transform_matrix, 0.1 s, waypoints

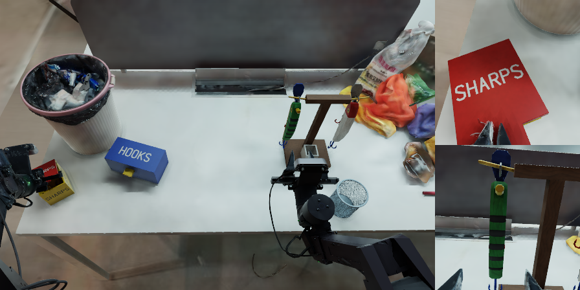R 447 -206 185, 100 3 8, 3 -100 1, 44. L 364 518 129, 57 18 -80, 32 -95 1, 4. Camera -1 6 867, 57 2 -82, 5 -100 1
right matrix: -0.077 0.031 0.997 0.447 0.003 -1.000 0.031 -0.206 0.997 0.005 0.077 0.185; gripper: 0.044
left matrix: 0.759 0.319 0.568 0.364 0.261 -0.948 0.183 0.518 0.597 0.009 -0.802 0.129; gripper: 0.004

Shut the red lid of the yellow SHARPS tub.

right matrix: -0.071 0.031 0.997 0.448 0.003 -1.000 0.031 -0.207 0.997 0.005 0.071 0.185; gripper: 0.045
left matrix: 0.739 0.321 0.592 0.354 0.253 -0.947 0.199 0.513 0.625 0.003 -0.781 0.105; gripper: 0.003
